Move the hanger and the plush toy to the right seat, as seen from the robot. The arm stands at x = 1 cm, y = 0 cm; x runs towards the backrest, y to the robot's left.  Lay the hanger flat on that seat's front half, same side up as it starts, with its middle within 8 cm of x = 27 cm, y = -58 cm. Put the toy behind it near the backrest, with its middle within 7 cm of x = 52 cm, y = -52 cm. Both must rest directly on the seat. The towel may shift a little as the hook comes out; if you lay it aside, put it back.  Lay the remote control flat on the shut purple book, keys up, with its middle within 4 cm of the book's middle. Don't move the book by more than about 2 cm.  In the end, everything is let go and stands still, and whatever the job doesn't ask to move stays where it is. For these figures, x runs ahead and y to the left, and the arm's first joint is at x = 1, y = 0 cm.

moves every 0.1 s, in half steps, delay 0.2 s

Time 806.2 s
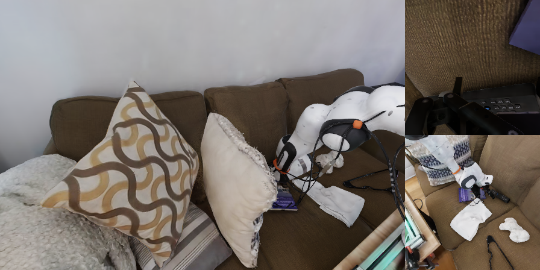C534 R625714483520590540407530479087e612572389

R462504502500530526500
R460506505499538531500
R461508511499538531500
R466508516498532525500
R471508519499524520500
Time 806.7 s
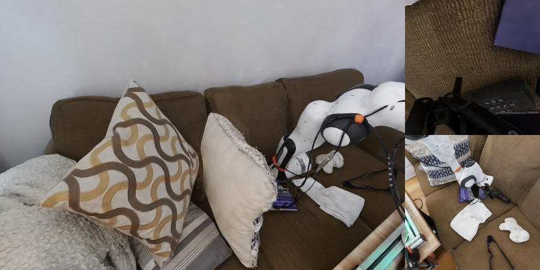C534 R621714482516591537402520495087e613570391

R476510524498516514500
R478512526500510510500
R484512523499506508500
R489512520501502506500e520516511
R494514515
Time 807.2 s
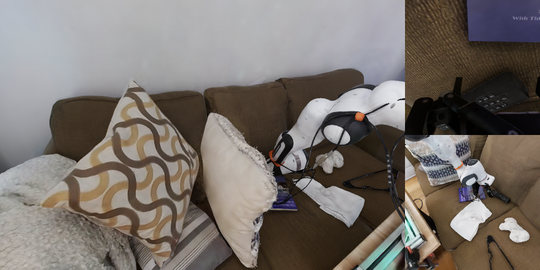C534 R617714484514593534401513505087e614570392

R496516513
R494514513
R492514512
R494512511
R495510509
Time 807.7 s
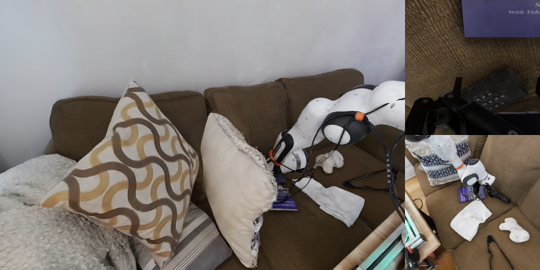C534 R617715485513593534401512505087e615571392

R497506507
R498502502
hold
hold
hold
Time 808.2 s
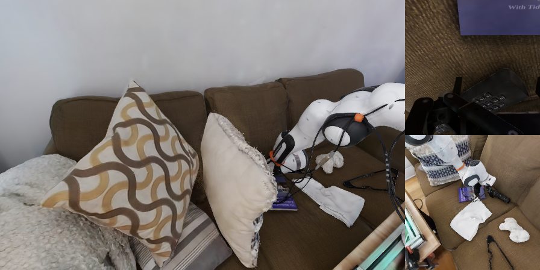C534 R616716486512593535401511505087e617573393

hold
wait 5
R507498507504500499500
R515500516508498499500
R520502521510496498500
R526504524512496498500
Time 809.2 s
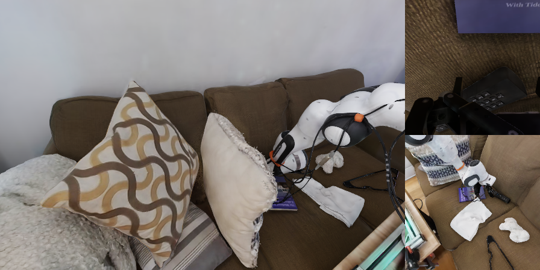C534 R616716487511592537401510505087e617573393

R525504518506500497500
R524504510502506498500
R523502502494516499500
R526500496490524500500
R528498487486534498500
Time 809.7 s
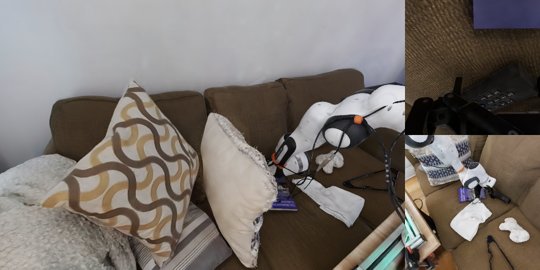C534 R620716488512591539401510507087e618574393

R527492481484540499500
R520486476484544499500
R514484473484546501500
R509482472484548503494e485472496
R509480472484548503494e490470500
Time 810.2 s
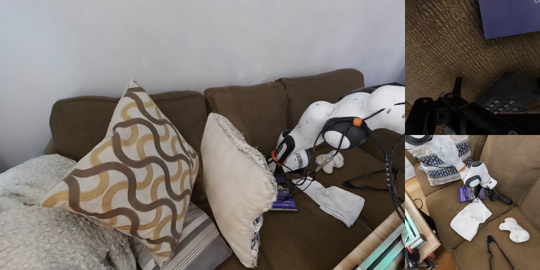C534 R625717485520594528405512528087e616573392

R509480478486542502489
R510480484486536500494
R510482496490528500488
R510484509492520499493
R514486522494512499488
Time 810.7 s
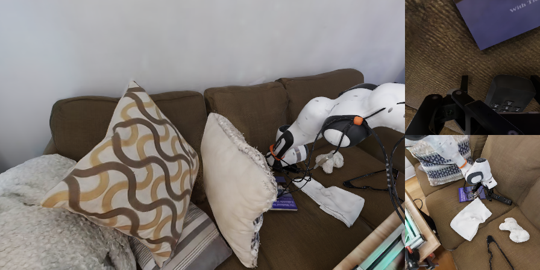C534 R627716481524596517414513550073e615571392

R517490532494508501494
R518494534496504501493e534506523
R520498533e537510524
R512502522
R502504512494504503500
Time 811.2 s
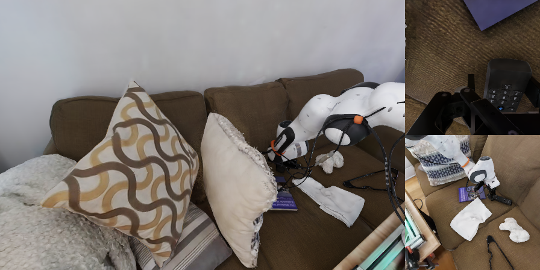C534 R631713486526596515416514553059e617570394

R493508505494502503500
R490508502
R490508500496502501460
R492506499496502501460
R492504501496502501460
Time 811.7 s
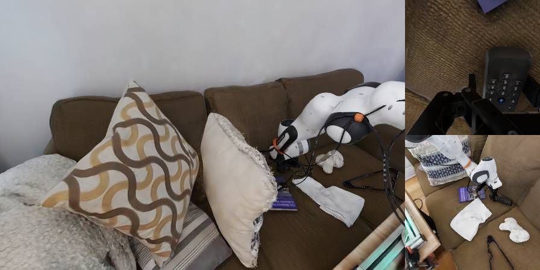C534 R632713487525596515417514553056e620571396

R494504501496502501460
R498502502498500500460
R498504502498500500460
R500504502500500500460
R500504500
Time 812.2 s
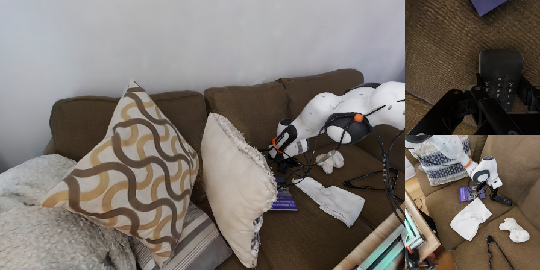C534 R631713487525596512417515554042e620571396

R504482501
R508462501
R515432493
R520402485e483386505
R521396478e480378503
R517404469
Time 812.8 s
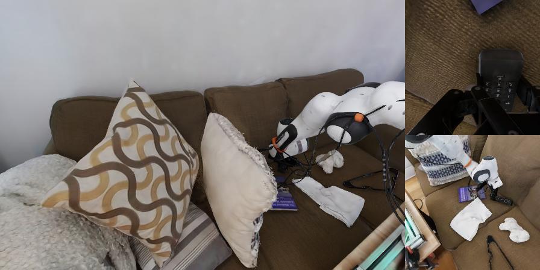C534 R632711488525596513417514555042e620569396

R508428464
R502450463
R500466465
R501472469
R502474473
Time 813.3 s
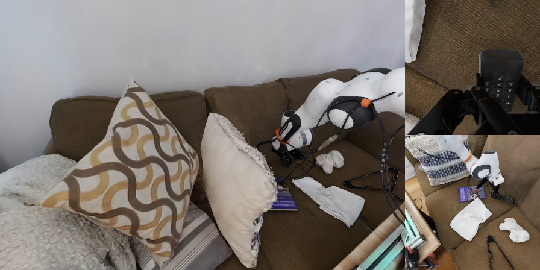C534 R634702488525596512418514555042e619559397

R506476473
R514482473
R524494472
R528504475
R525512482
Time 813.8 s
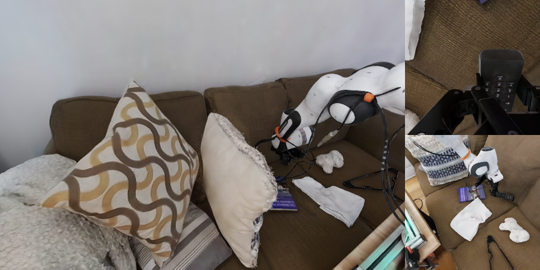C534 R631697487524596514416513553042e618555396

R515512491
R504508499
R497506507
R495504509
R497504509
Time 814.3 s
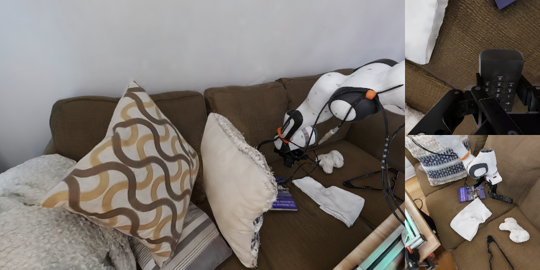C534 R634698483525596512417515554042e617553396

R497504509
R497504509
R497504509
R497504507
R499506504
R500506502
R500506500
R500506500
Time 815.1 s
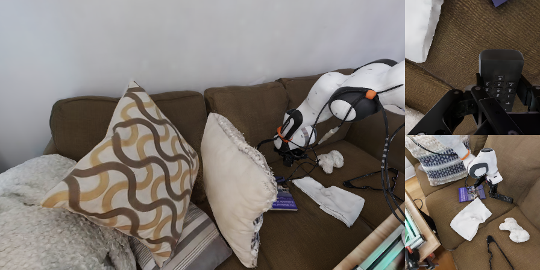C534 R634698485525596513417514554042e618553396

hold
hold
hold
hold
hold
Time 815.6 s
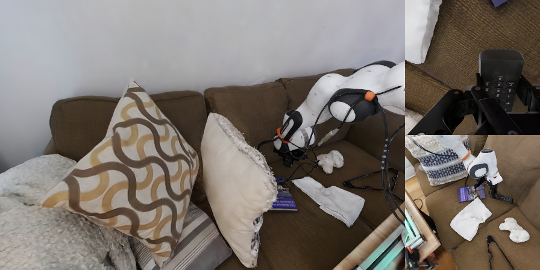C534 R634699485525596513417514554042e618554396

hold
R502498498
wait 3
R493496483500496500490
R483496468
R455496426500488500490
R432496388502482502490
R414492352502478502490
R407484331502476502490
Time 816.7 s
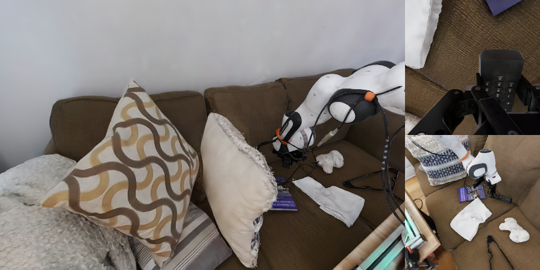C534 R629701480524596513415514551042e614553393

R410476325502476500490
R416470324502476500490
R423468330502476502490
R428470336502478502490
R450486358502484502490
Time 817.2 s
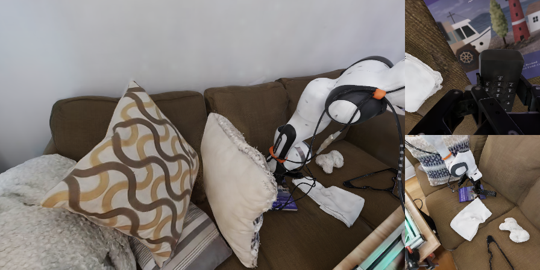C534 R610703452521596518408513538042e602548382

R468504382502488500490
R490516417502494500490
R505522444
R513522471
R516520487506500501490
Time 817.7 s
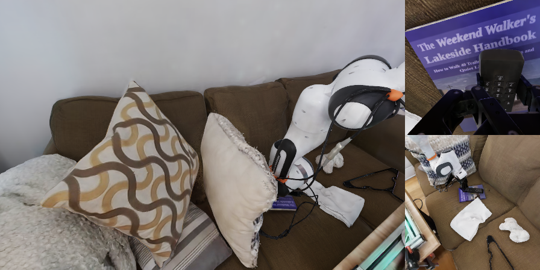C534 R600706431519597518405513530042e595545372

R511512494506500501490
R505506495507500503490
R501502496
R499500496
R499500496
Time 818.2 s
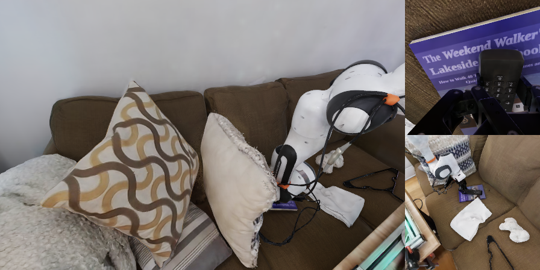C534 R602708430519596519405513530042e595548372

R499500496
R501498494502502502524
R503496493500502500523
R505494495500502500523
R503492495500500500517
